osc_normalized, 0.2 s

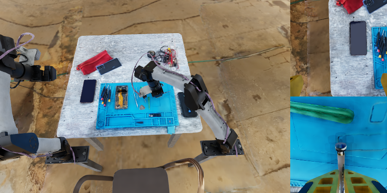R 323 -92 32, 4 -28 -96, 98 20 -2, 4. L 274 439 311, 49 -2 -87, -1 -100 2, 94. Camera -170 13 876, 49 -3 -87, -5 -100 0

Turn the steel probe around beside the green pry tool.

[-0.029, 0.003, -0.001, -0.051, 0.043, 0.200, 0.99, 0.000, 0.000, 0.000, 0.000, 0.000, 0.000, -1.00]
